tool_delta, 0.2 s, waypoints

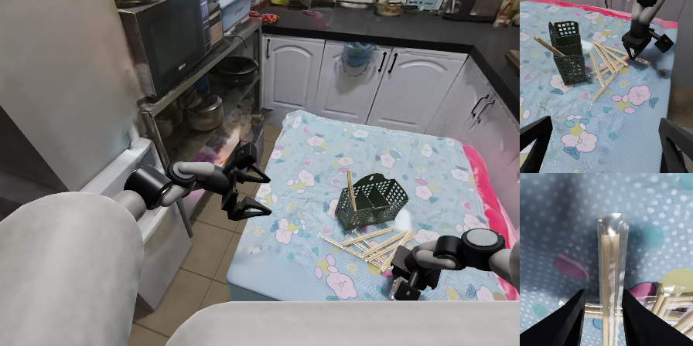R 385 696 279, -1 100 -1, -80 0 60, 30. L 14 447 369, 89 45 1, 1 1 -100, 89. Base. Camera 730, 0 71 70, 100 0 0

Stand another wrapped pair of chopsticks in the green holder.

R502499507500500500501 B500500500
